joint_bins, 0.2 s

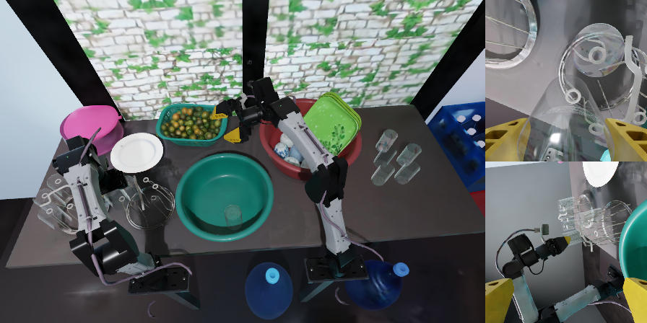R joints 28 125 136 -51 -58 62, 400 57 347, -3 94 -34, -12 -34 -93, 90. L joints 27 83 87 -82 -1 2, 250 439 233, 19 12 -98, 42 -91 -3, 60. Camera -197 4 995, 57 -1 -82, -6 -100 -3

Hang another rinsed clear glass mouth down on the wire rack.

128 128 128 128 128 128 246 128 127 123 132 128 128 54
